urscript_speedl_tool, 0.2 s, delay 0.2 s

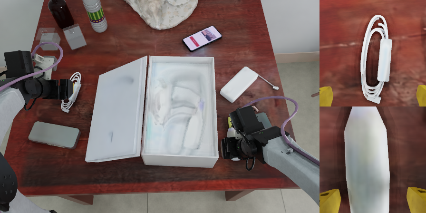R 219 813 247, 1 97 24, 100 -2 4, 63. L -380 726 444, 5 84 54, 100 0 -8, 79. Camera 846, -4 89 45, 100 4 0

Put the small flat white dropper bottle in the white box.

speedl(in_tool([-0.005, 0.000, 0.010, 0.02, 0.01, 0.00]), a=5) # right
rq_move(87) # right
speedl(in_tool([0.000, 0.000, 0.000, 0.00, 0.00, 0.00]), a=5) # left
rq_move(44) # left
